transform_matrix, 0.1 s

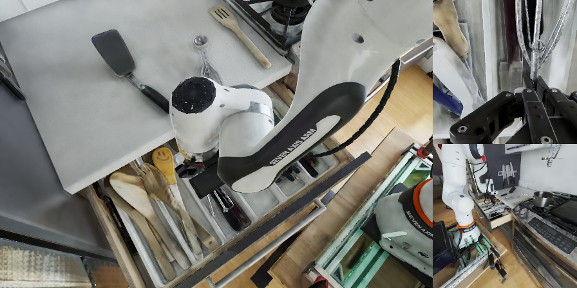R 432 287 -95, 3 -1 -100, 17 99 0, 9. Camera 209 442 591, 33 -31 -89, -68 -73 0
matrix: -0.985 0.172 0.029 0.432 0.171 0.985 -0.008 0.287 -0.030 -0.003 -1.000 -0.095; gripper: 0.009

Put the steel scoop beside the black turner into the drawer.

matrix: -0.985 0.171 0.028 0.432 0.171 0.985 -0.009 0.287 -0.029 -0.004 -1.000 -0.095; gripper: 0.026
